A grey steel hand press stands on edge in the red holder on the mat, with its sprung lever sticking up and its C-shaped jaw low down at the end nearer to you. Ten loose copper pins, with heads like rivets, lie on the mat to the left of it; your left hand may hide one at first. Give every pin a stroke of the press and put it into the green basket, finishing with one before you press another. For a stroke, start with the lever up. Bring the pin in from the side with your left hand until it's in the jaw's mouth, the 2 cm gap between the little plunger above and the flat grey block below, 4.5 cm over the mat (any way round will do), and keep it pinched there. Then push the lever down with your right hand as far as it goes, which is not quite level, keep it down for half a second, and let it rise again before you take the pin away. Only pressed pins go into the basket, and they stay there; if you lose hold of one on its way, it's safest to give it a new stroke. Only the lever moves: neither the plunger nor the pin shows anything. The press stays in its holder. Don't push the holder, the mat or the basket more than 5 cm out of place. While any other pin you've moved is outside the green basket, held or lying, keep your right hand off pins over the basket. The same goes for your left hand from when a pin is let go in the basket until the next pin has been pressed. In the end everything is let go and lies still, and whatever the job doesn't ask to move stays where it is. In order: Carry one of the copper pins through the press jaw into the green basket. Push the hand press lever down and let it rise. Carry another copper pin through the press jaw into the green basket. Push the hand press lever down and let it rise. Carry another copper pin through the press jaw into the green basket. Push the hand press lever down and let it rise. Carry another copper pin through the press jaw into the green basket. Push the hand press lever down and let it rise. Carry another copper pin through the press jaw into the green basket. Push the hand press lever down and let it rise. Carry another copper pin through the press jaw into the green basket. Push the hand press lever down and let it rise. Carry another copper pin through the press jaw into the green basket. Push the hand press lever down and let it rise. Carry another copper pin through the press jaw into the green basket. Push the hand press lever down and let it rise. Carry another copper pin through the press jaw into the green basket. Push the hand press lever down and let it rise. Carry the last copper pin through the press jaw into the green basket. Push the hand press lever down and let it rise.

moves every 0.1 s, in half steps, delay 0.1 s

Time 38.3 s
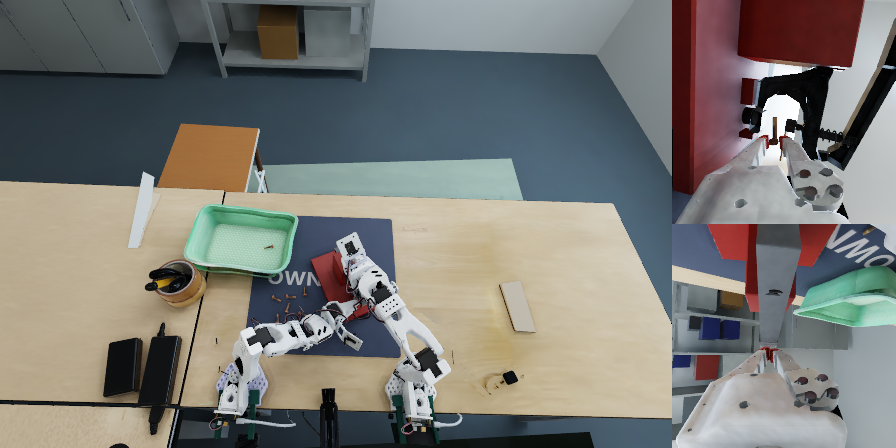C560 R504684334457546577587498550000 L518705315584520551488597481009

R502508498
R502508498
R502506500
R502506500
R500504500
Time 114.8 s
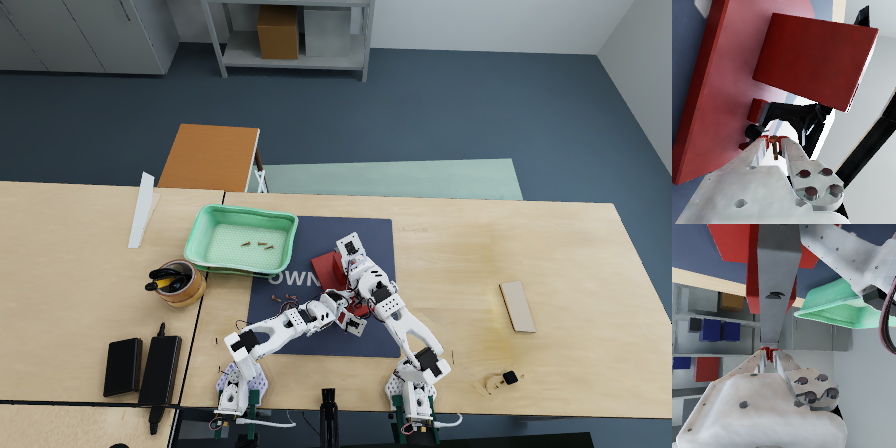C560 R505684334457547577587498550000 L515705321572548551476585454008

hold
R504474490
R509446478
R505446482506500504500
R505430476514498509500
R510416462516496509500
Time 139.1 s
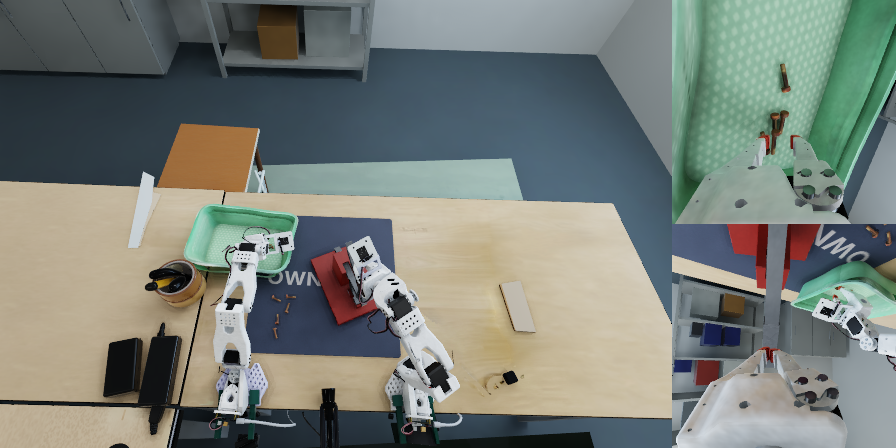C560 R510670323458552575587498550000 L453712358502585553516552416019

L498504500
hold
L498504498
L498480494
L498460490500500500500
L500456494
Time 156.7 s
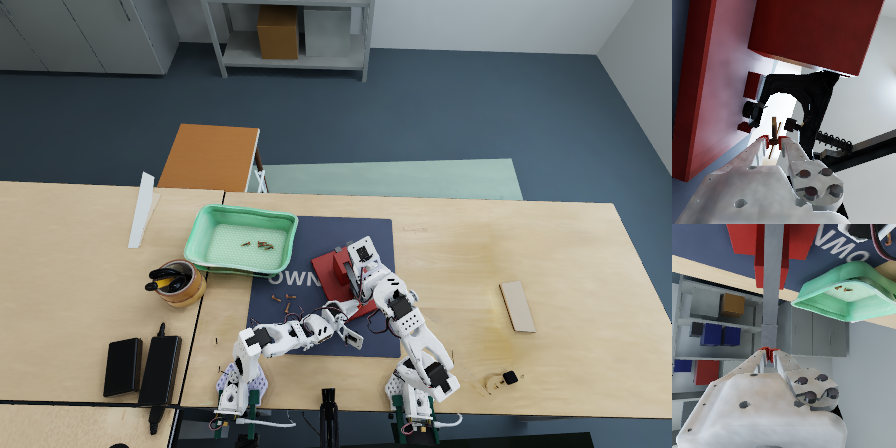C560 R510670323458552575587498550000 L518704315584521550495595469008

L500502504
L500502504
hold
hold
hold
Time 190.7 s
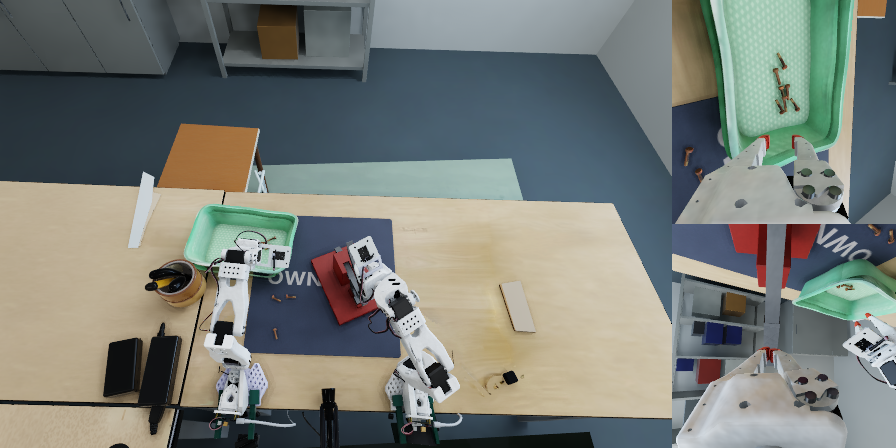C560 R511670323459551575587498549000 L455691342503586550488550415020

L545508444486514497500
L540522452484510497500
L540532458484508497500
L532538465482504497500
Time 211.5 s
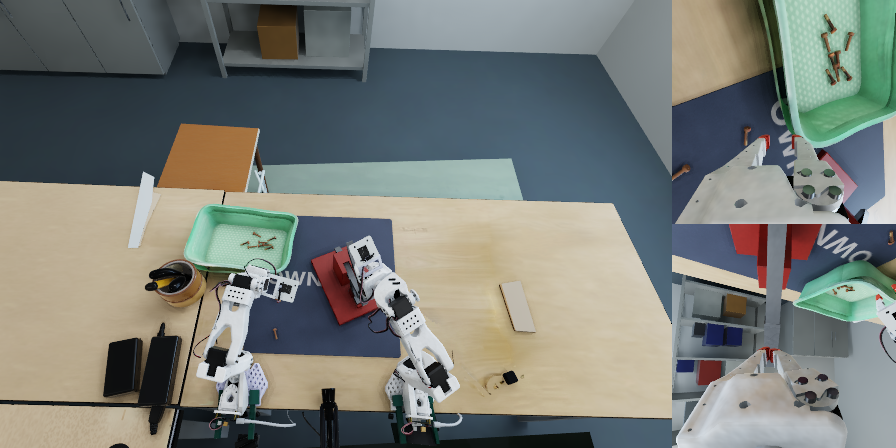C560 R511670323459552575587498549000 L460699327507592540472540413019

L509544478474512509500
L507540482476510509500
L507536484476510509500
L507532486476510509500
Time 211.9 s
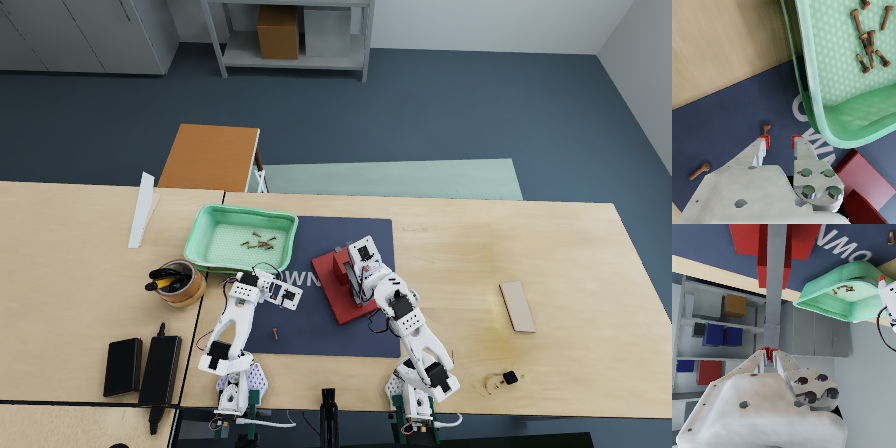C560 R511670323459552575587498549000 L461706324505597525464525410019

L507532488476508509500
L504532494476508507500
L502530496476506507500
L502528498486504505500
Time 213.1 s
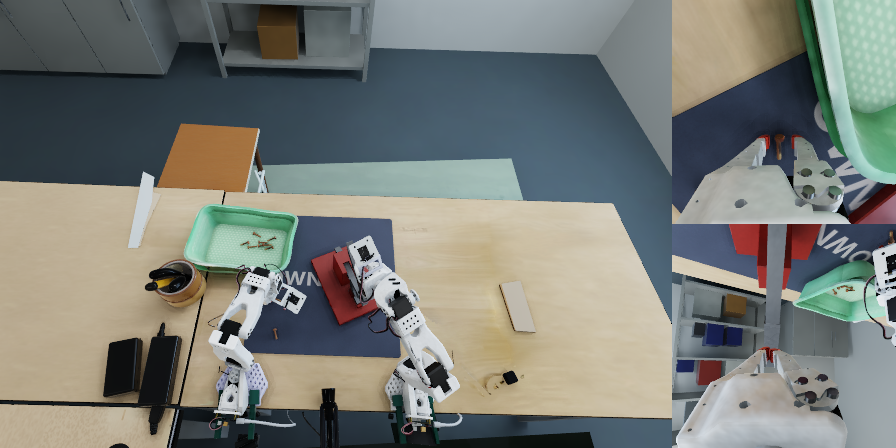C560 R511670323459552575587498549000 L462718323500600505457504410019

L500508496
L500508496
L502508496
L502508496
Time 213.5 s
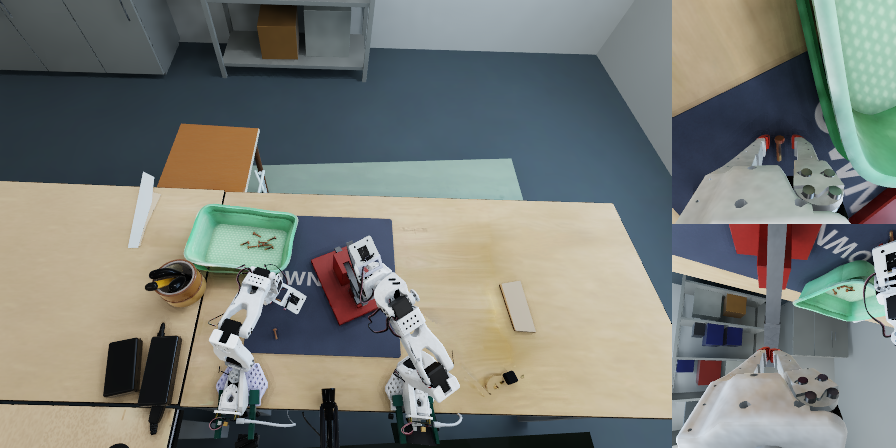C560 R511670323459552575587498549000 L462718322500600504457504410020

L500506496
L500504496
L500504496
L500504498
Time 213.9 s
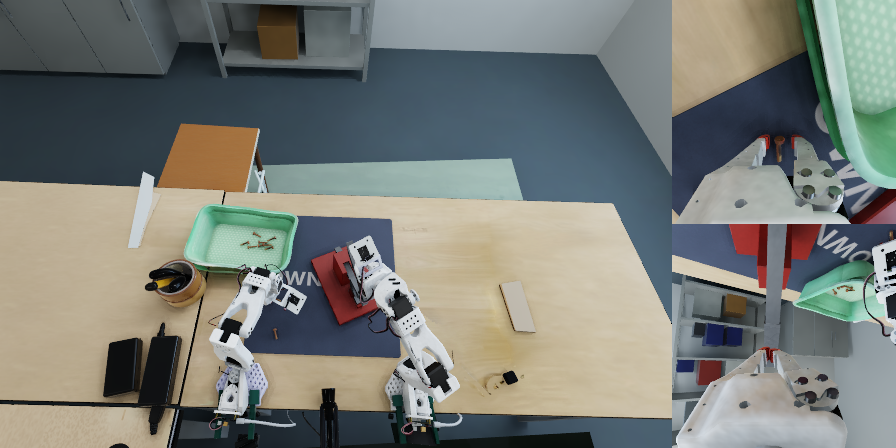C560 R511670323459552575587498549000 L462719323500600504457504410019

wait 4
L500502498500500500481
L500502498500500500481
L500502498500500500489
L500500498500500500492
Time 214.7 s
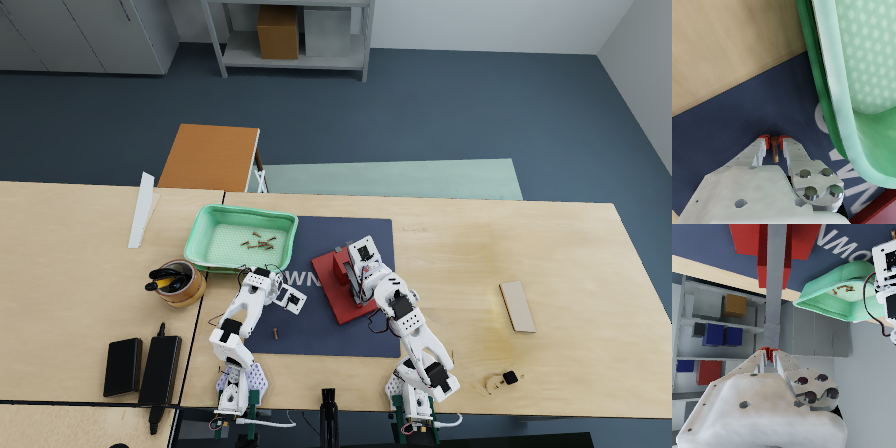C560 R511670323459552575587498549000 L462719323500600505457504410009

L500500498498500500492
L500502498498500500492
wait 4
L504484498504498498492
L506466496506498498492
L530450493514510495492
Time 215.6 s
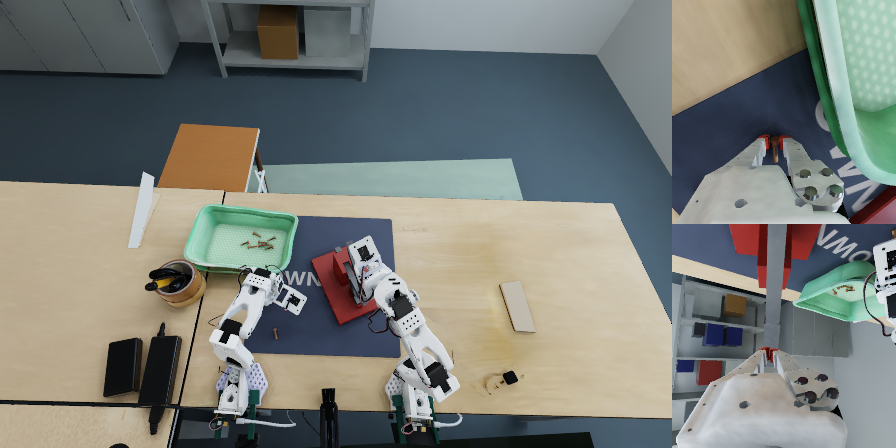C560 R511670323459552575587498549000 L463718321499600503456502410009

L552438500527518487492
L564446501529522485492
L568454501525522483492
L552462504521516485492
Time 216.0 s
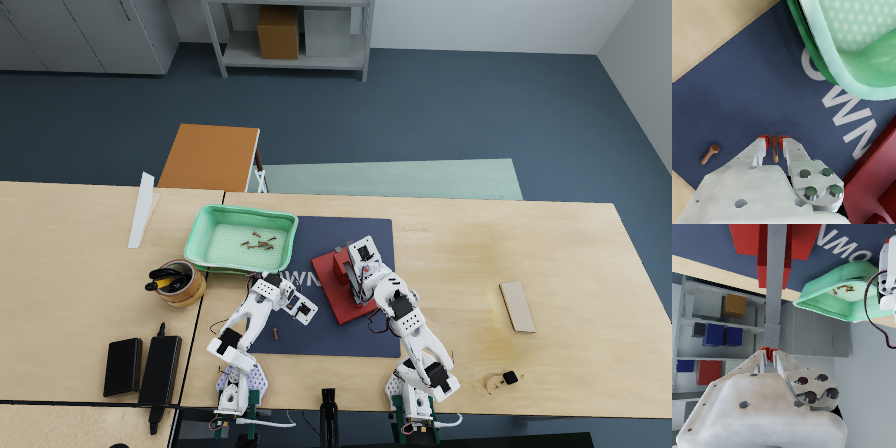C560 R511670323459552575587498549000 L473713318504599509442510419009

L550466504523514483492
L560470501525516477492
L560468501527512475492
L550470500523508475492
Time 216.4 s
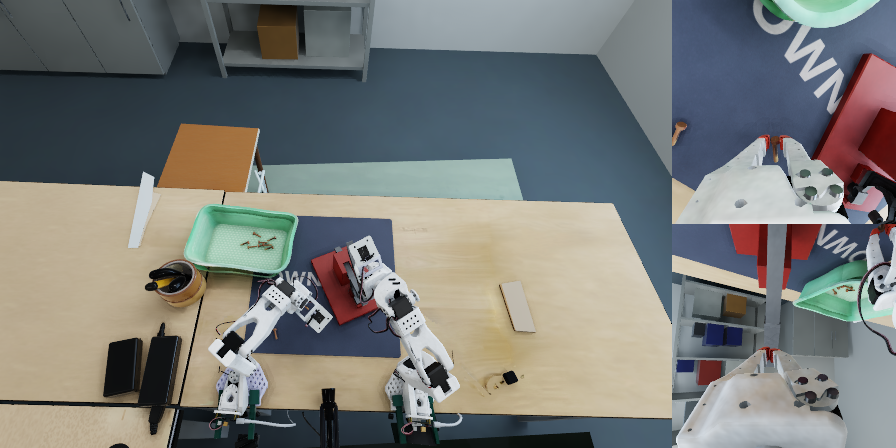C560 R511670323459552575587498549000 L484710317515597519433524430009

L544472502521504473492
L542472502521502473492
L538472502519502473492
L536470504519502471492
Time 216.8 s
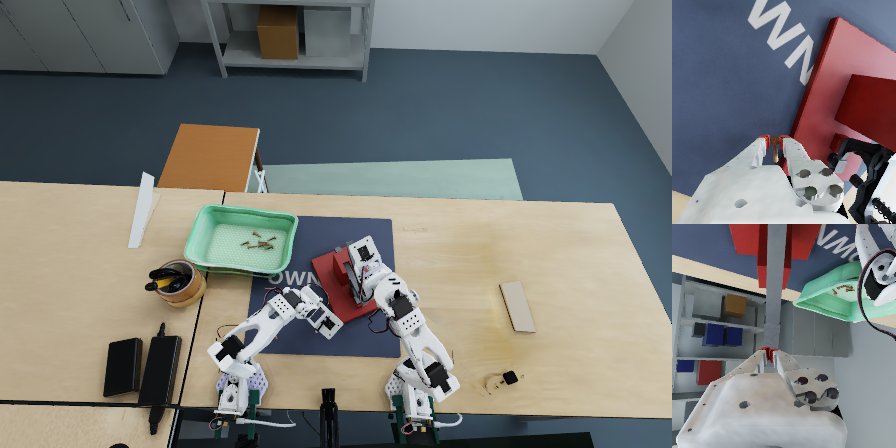C560 R511670323459552575587498549000 L493709315529592528434540437009

L534470504519500471492
L532472504517498471492
L530472505515498471492
L528472507515496471492
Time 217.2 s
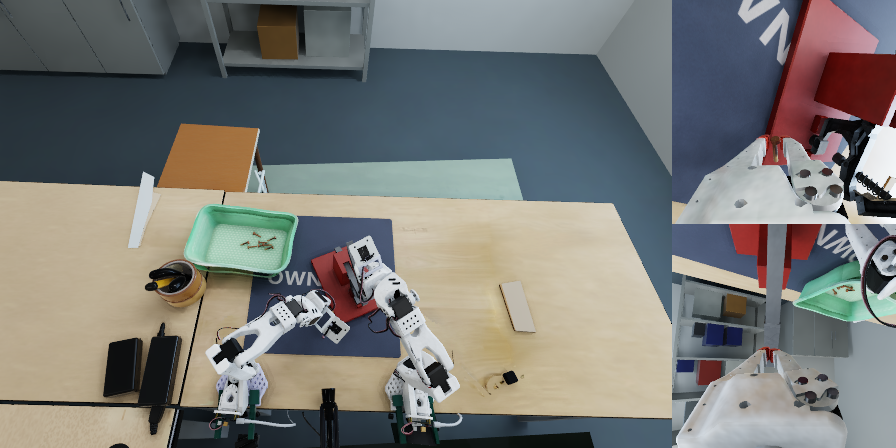C560 R511670323459552575587498549000 L499708315542584535439554442009

L528474509515496469492
L525478511513494471492
L523480513511494471492
L523482515511494471492
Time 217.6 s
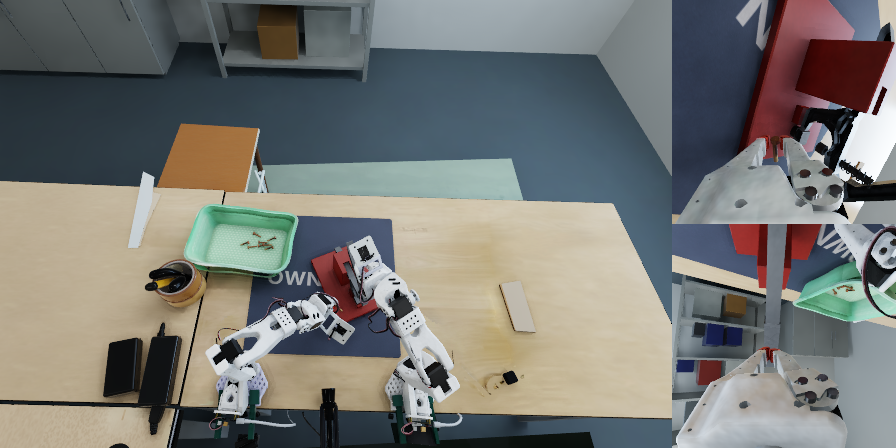C560 R511670323459552575587498549000 L504707315555572542451568446009

L523486515511494471492
L523484517511494471492
L523484517511494473492
L523484515511496473492
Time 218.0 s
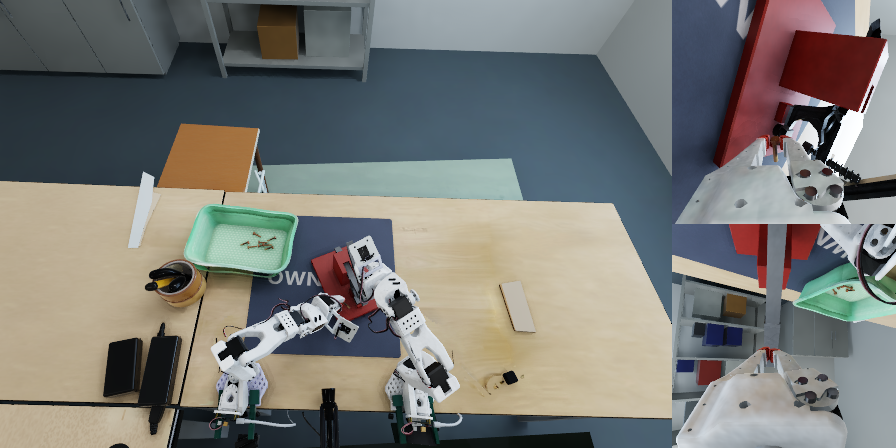C560 R511670323459552575587498549000 L509707317565559547464579450009

L516482511509498480492
L514480511507498486492
L517478515507498484492
L519478515509498482492
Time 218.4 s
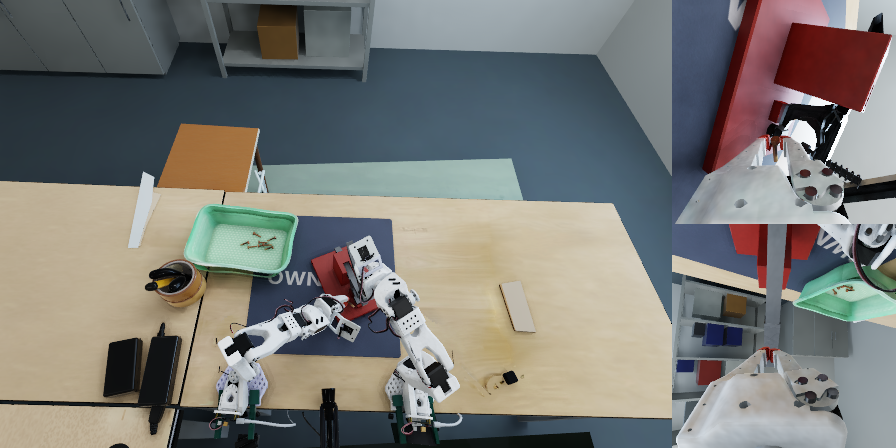C560 R511670323459552575587498549000 L511708318569553549470583452009

L515472513509498484492
L513476513507498486492
L519474515507498484492
L517476515507498486492
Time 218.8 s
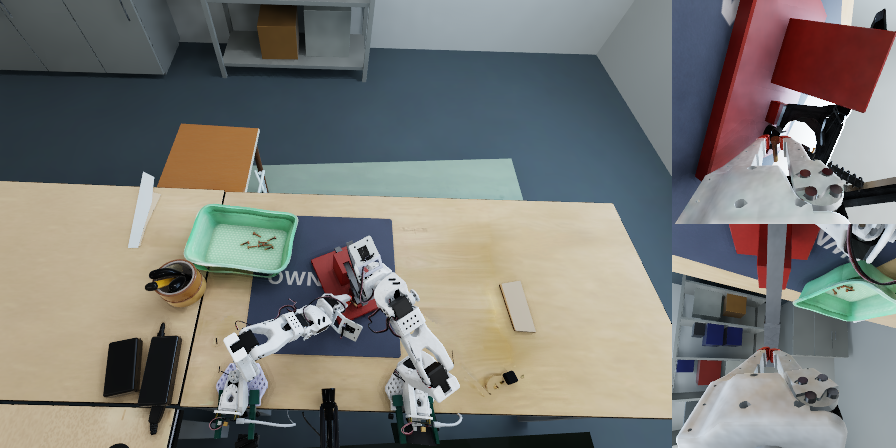C560 R511670323459552575587498549000 L513708319571549550474585454009

L511474513507498486492
L508474510505498488492
L508474510504498490492
L506476510504498492492
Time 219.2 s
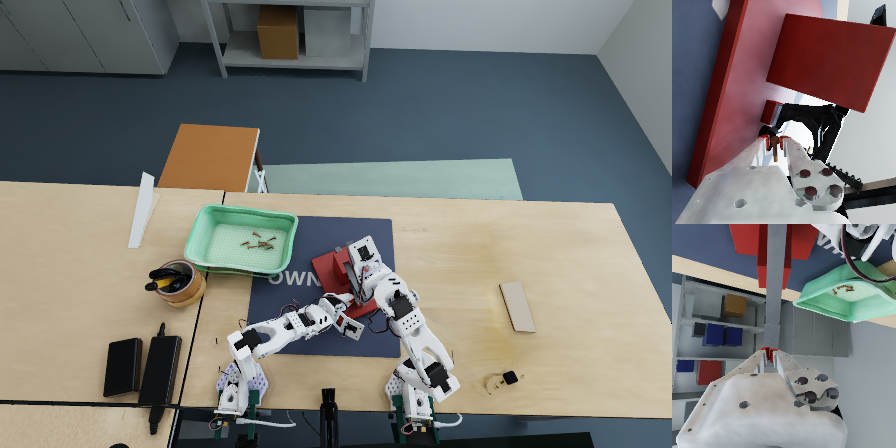C560 R511670323459552575587498549000 L514708320573546551476586456009

L506476510504498492492
L504482506502498494492
L502488504
L502490504
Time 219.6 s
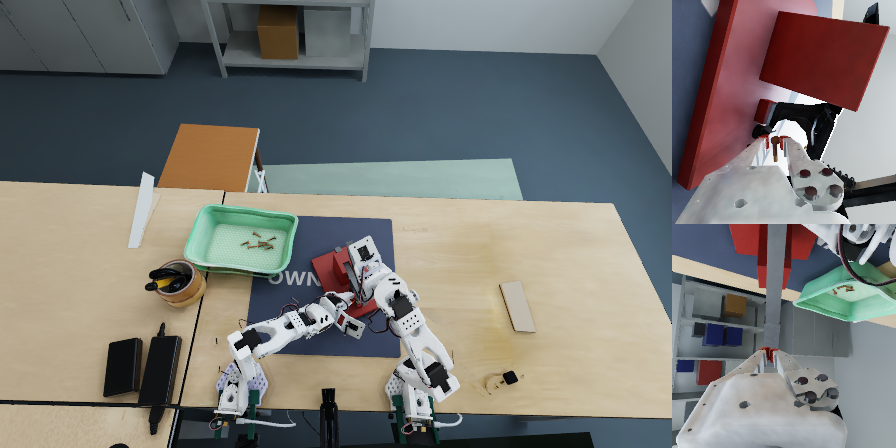C560 R511670323459552575587498549000 L515707320573545551478587456009

L502492502
L500494500
hold
hold
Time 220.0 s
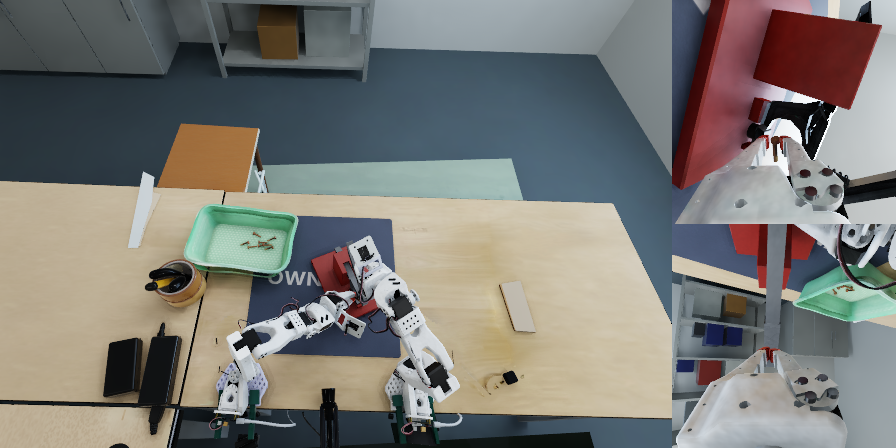C560 R511670323459552575587498549000 L515706320574543552479588457009

hold
hold
R495514512
R491528524498502500500
R486544533
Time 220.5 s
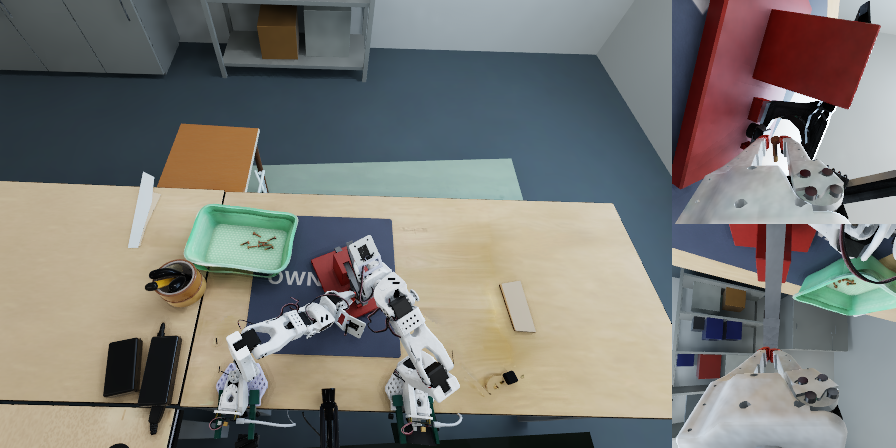C560 R510670324458549577587498549000 L515706320574543552479588457009

R486552537
R490552532494502496500
R495556522490502494500
R497554514490502494500
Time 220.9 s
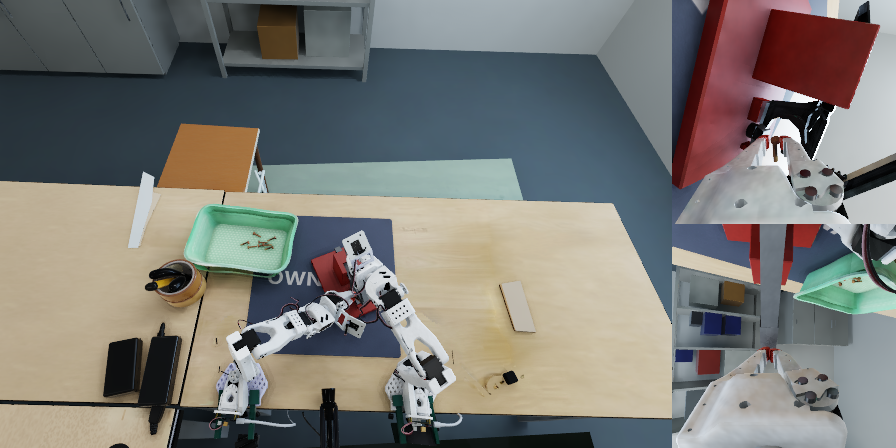C560 R507675330457545578587498549000 L515705320574543552479588457009

R500550510490502494500
R500548508488502493500
R502544508488502493500
R502542506490502494500
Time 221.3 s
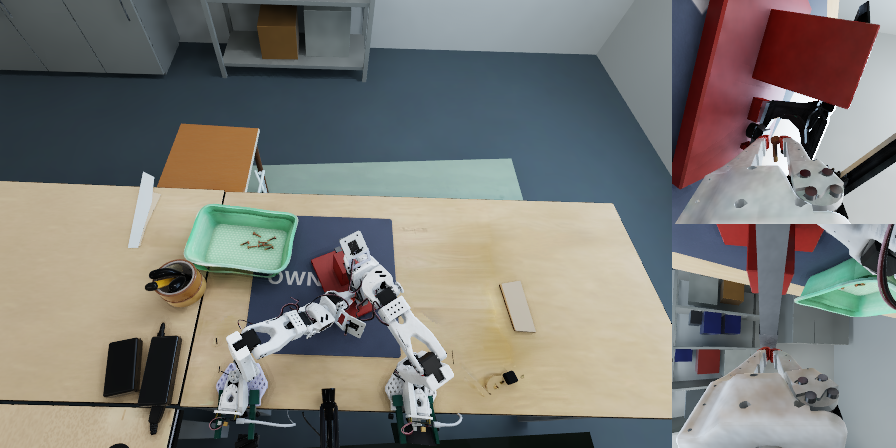C560 R505679333457544578587498549000 L515705320574543552479588457009

R502542506490502494500
R502542504488502493500
R502542504488502493500
R504536502490502494500
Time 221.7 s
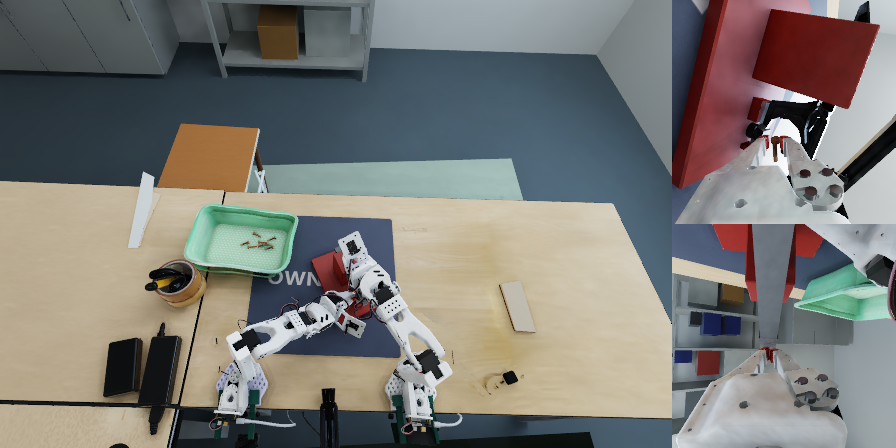C560 R505681334457544578587498549000 L515705320574543552479588457009

R504530500490502494500
R504528500490502494500
R506528500490502494500
R506528498488502493500
R504526498490502494500
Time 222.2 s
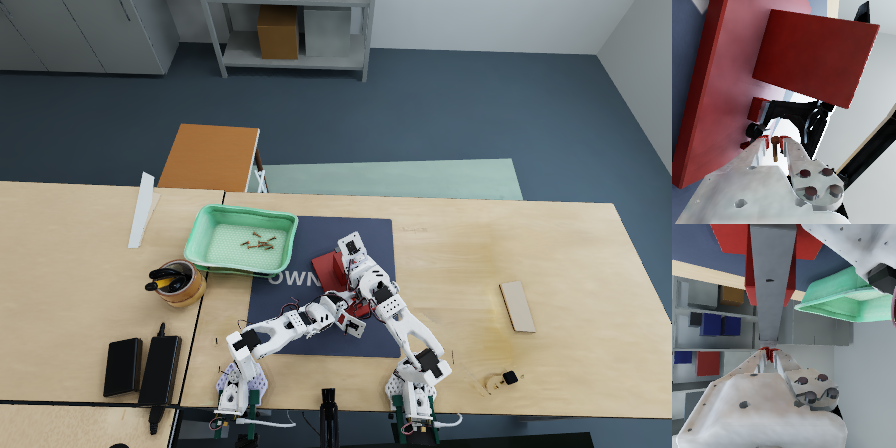C560 R505683334457545578587498549000 L515705320574543552479588457009

R504520500492500496500
R504514500494500496500
R502508500
R502506498
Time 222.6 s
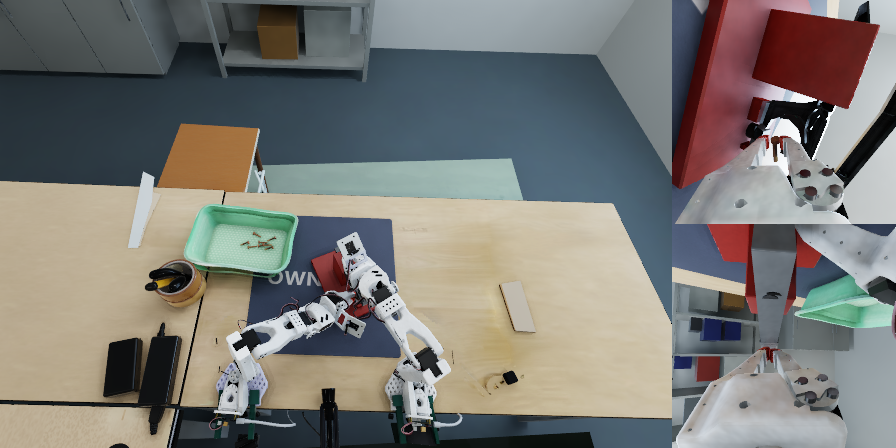C560 R505684334457547577587498549000 L515705320574543552479588457009

R502506500
R502506500
R502506500
R502504500
hold
R500504500
R504476490
R511446478
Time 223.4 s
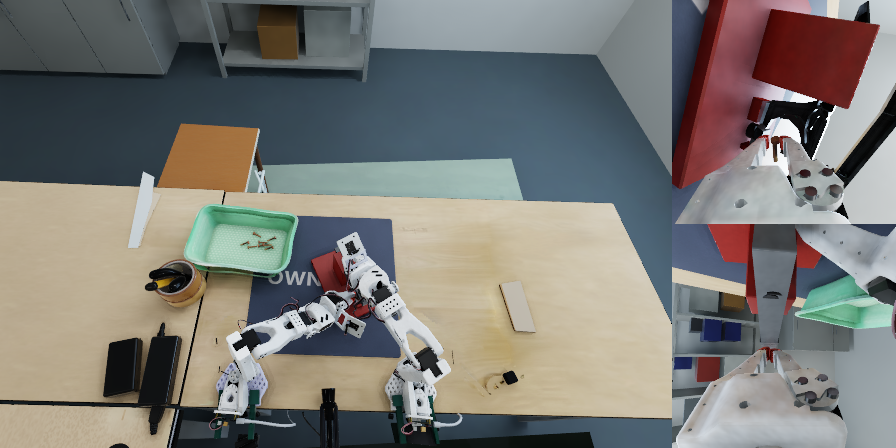C560 R505684334458549577587498549000 L515705320574543552479588457009

R507444482506500504500
R503428476514498509500
R510416464514496509500
R506422468518496511500
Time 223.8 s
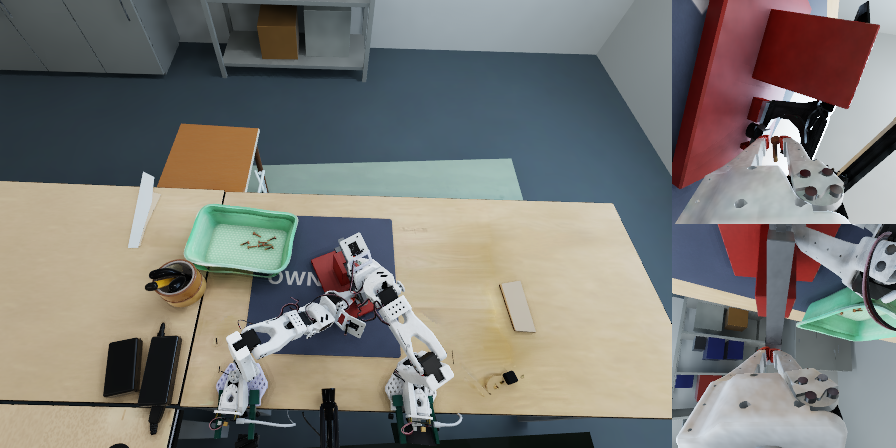C560 R509680329462558572588497548000 L515705320574543552479588457009

R503434474518496511500
R505438472516496509500
R501448482516496509500
R496460494516498511500
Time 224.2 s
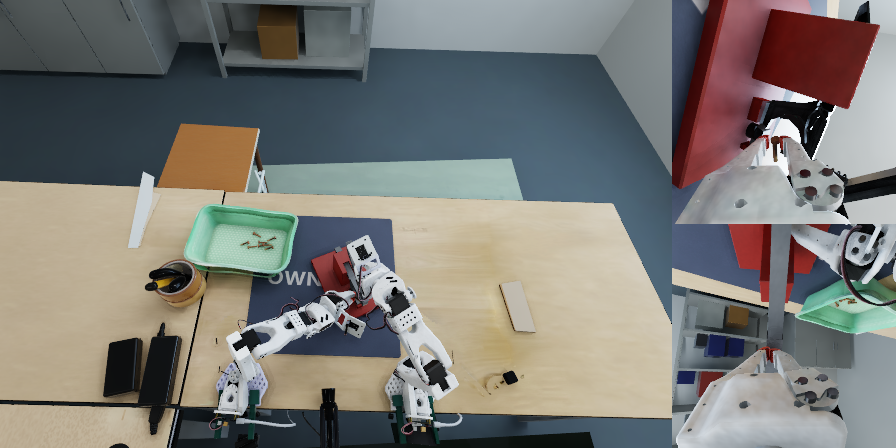C560 R511674324462558572588497548000 L515705320574543552479588457009

R494466498516498511500 L478498499500496500492
R494466498516496509500 L456494496500492502492
R494466496516496509500 L440490503500488508492
R494466496516498511500 L431486513499484514492
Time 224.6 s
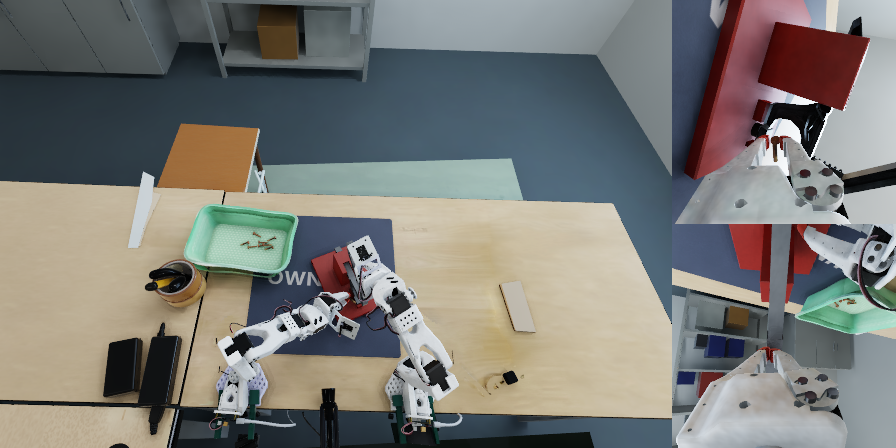C560 R511674323462558572588497548000 L512705319573544553479588456009

R496476498512498509500 L437488513497484516492
R498482498510498504500 L443484523499482512492
R498488498 L444478535500478510492
R500492500 L446474539500476510492
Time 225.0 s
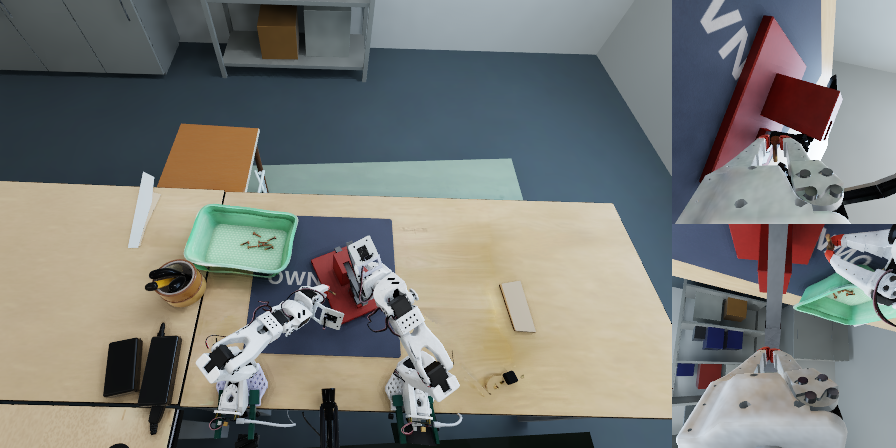C560 R511671323460553574587498549000 L497701324560551562480584450009

R500496500 L448474542502476510492
L444480545500476510492
L448486542500478510492
L450488540498478510492
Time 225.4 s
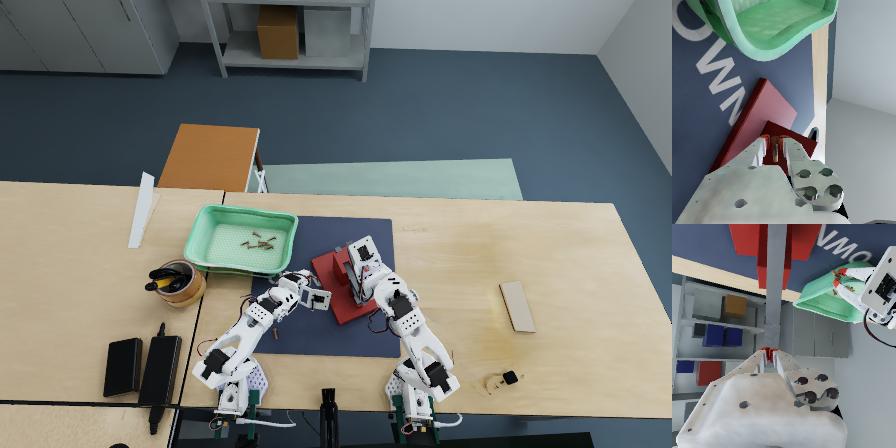C560 R511670323459552575587498549000 L485697332544556570484582445009

L444494541496476510492
L446498541496478510492
L446500541493478512492
L442502543491478512492
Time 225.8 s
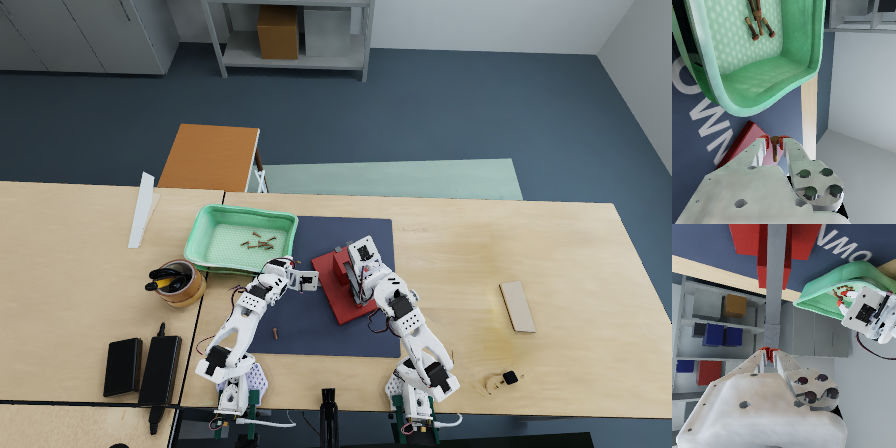C560 R511670323459552575587498549000 L474695340528559575490580441009

L440502545492478510492
L465504526494488506492
L465506526494488506492
L450510538492484508492
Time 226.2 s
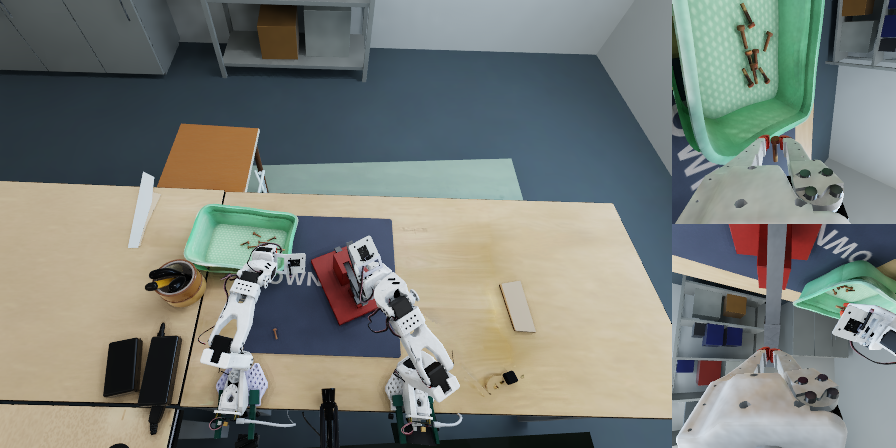C560 R511670323459552575587498549000 L464694347516563576495577436009

L438512545492482508492
L463510528496490506492
L467518528494492506492
L456530536490490508492
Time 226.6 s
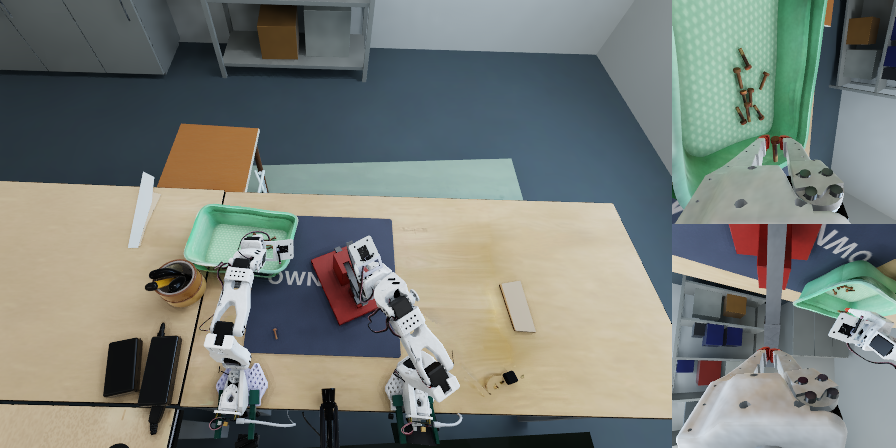C560 R511670323459552575587498549000 L455695354505567574500574433009

L444536541488486507492
L467522526494492504492
L477534523494498504492
L477554527490500506492
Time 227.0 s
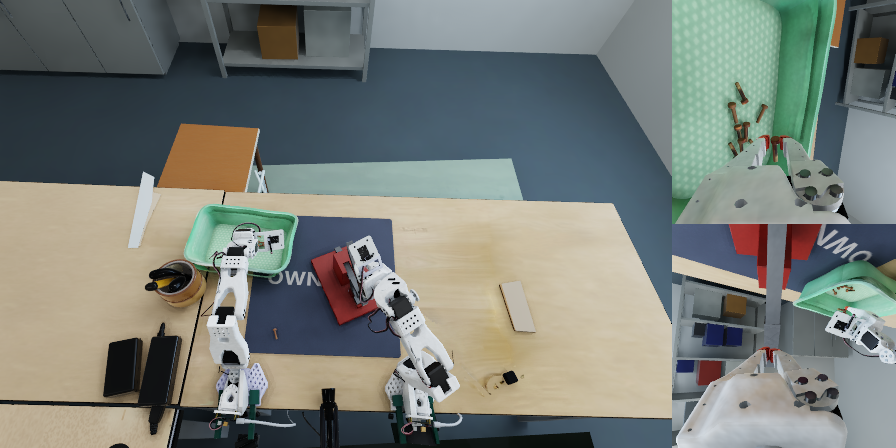C560 R511670323459552575587498549000 L447700361498570571503571430009

L477556525488498505492
L487544517490502506492
L493540512488506507492
L496530506490504506492
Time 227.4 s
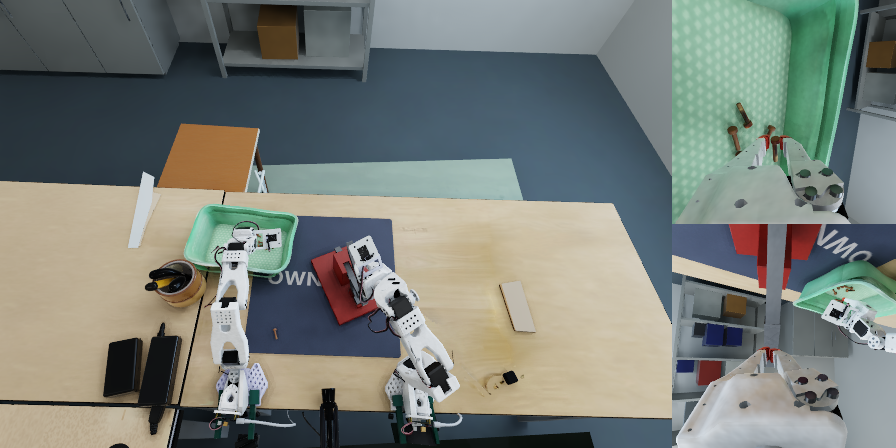C560 R511670323459552575587498549000 L444709365496575566501566425009

L496514502
L498504500498502502514
L498506500498502502512
L498506500498502502510
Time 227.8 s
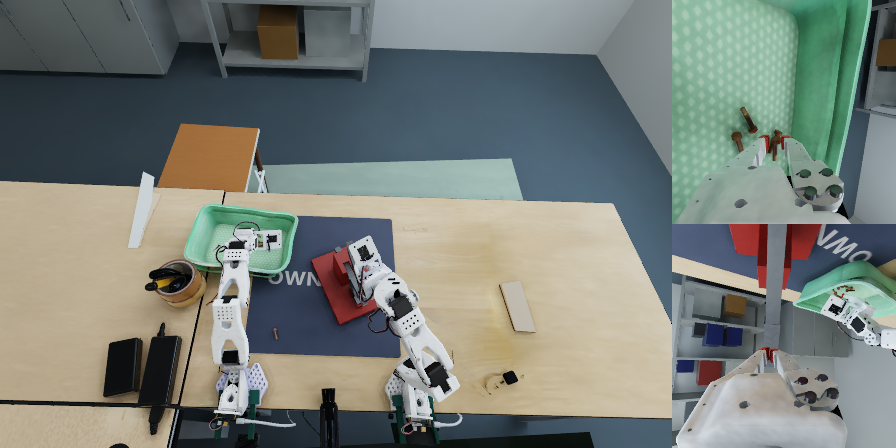C560 R511670323459552575587498549000 L444711365496577564500564423014

L496508500
L498506500
L498504500
hold
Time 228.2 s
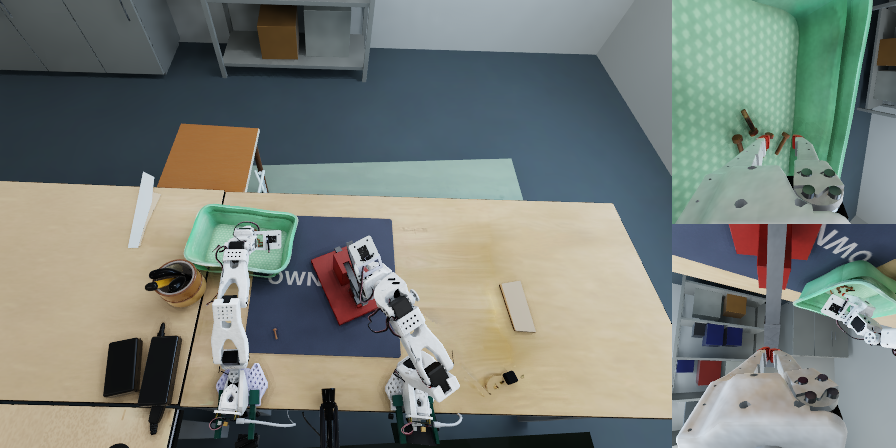C560 R511670323459552575587498549000 L443711366496577564499564423020

L500480494
L500460490500500500500
L500452494506500500500
L500456496506500500500
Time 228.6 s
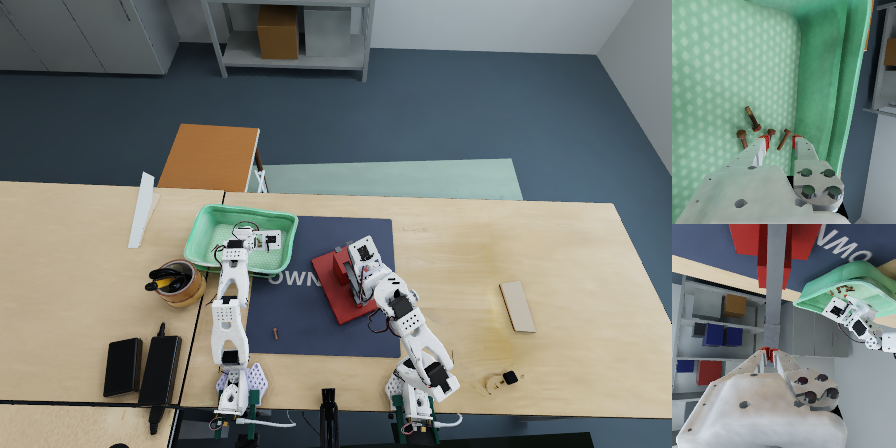C560 R511670323459552575587498549000 L443709364496579562499562421020

L500466494
L500468494
L500470496
L500474496
